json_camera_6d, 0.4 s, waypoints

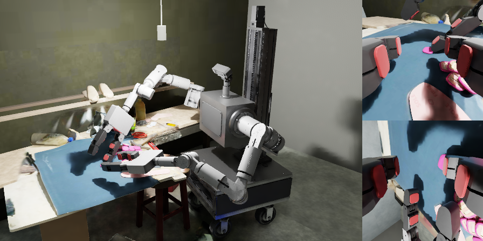R -447 198 1747, -42 87 -27, 44 45 77, 106. L -369 216 1705, -85 5 53, 49 -30 82, 106. Base. Camera 855, 0 -94 -34
{"right": {"position": [-0.447, 0.198, 1.747], "rotation": [-0.792, -0.206, 0.574, 0.442, 0.454, 0.774], "gripper": 0.106}, "left": {"position": [-0.369, 0.216, 1.705], "rotation": [-0.204, -0.952, -0.227, 0.494, -0.300, 0.816], "gripper": 0.106}, "base": [0.000, 0.000, 0.000]}

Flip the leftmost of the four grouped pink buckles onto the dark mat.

{"right": {"position": [-0.448, 0.199, 1.745], "rotation": [-0.793, -0.210, 0.571, 0.440, 0.451, 0.777], "gripper": 0.106}, "left": {"position": [-0.369, 0.216, 1.705], "rotation": [-0.202, -0.953, -0.228, 0.494, -0.300, 0.816], "gripper": 0.106}, "base": [0.000, 0.000, 0.000]}
